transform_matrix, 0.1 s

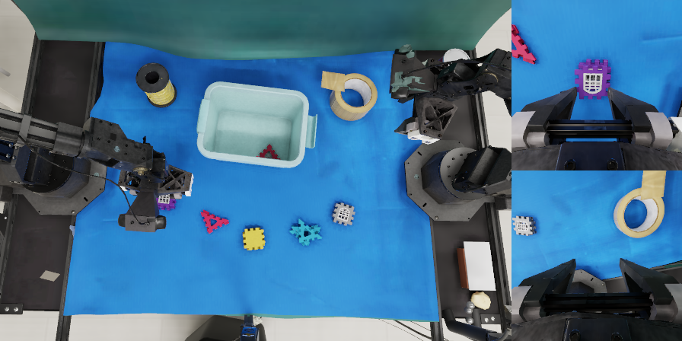R 104 -294 190, 5 21 -98, 98 -18 1, 60. L -46 222 46, -16 5 -99, 6 100 4, 44. Camera -158 20 819, 21 -2 -98, 1 -100 2
right matrix: 0.179 0.983 0.045 0.104 0.960 -0.184 0.213 -0.294 0.218 0.005 -0.976 0.190; gripper: 0.060
left matrix: -0.986 0.061 -0.157 -0.046 0.054 0.997 0.048 0.222 0.159 0.039 -0.987 0.046; gripper: 0.044

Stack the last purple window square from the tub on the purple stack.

right matrix: 0.179 0.983 0.046 0.104 0.959 -0.185 0.214 -0.294 0.218 0.006 -0.976 0.190; gripper: 0.061
left matrix: -0.985 0.062 -0.159 -0.047 0.054 0.997 0.051 0.224 0.162 0.041 -0.986 0.032; gripper: 0.037
